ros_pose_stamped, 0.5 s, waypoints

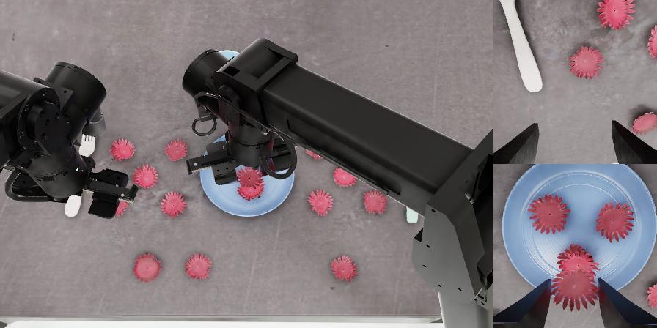R 281 -14 67, -1 -1 -100, 27 -96 1, 36. L 226 212 94, -1 0 -100, -25 -97 0, 57. Camera -5 6 730, 42 -2 -91, 0 -100 2
right_pose: {position: {x: 0.2814, y: -0.0138, z: 0.0674}, orientation: {x: 0.991, y: 0.135, z: -0.004, w: 0.004}}
right_gripper: {position: 0.0363}
left_pose: {position: {x: 0.2260, y: 0.2122, z: 0.0941}, orientation: {x: 0.992, y: -0.125, z: -0.003, w: 0.001}}
left_gripper: {position: 0.0566}

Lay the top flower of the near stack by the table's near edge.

right_pose: {position: {x: 0.1897, y: -0.0655, z: 0.0589}, orientation: {x: 0.991, y: 0.135, z: -0.006, w: 0.006}}
right_gripper: {position: 0.0313}
left_pose: {position: {x: 0.2261, y: 0.2120, z: 0.0941}, orientation: {x: 0.992, y: -0.126, z: -0.003, w: 0.001}}
left_gripper: {position: 0.0568}
